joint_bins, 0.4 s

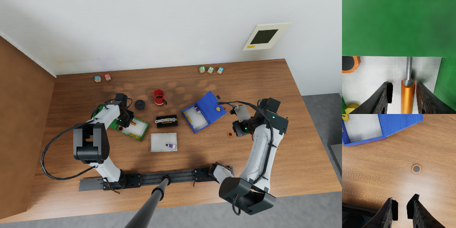R joints -34 74 71 -78 -9 -45, 209 -355 214, 20 4 -98, 21 -98 0, 24. L joints -4 113 69 -45 -1 -66, 341 225 19, 0 0 -100, 88 -47 -1, 33. Camera 55 -27 896, 34 -2 -94, -8 -100 -1

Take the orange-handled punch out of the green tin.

128 128 128 128 128 128 59 127 128 128 130 128 127 38
